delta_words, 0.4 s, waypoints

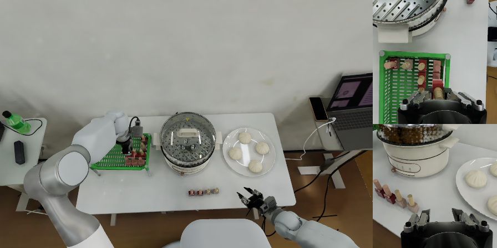R 296 1217 298, -40 67 62, 84 0 54, 44. L -256 1088 445, 0 100 0, 2 0 -100, 21. Camera 1348, 1 87 49, 100 -1 0

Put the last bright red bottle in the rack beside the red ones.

R right 0 tipaway 0 open 1 L left 79 down 9 away 38 cw 1 close 4
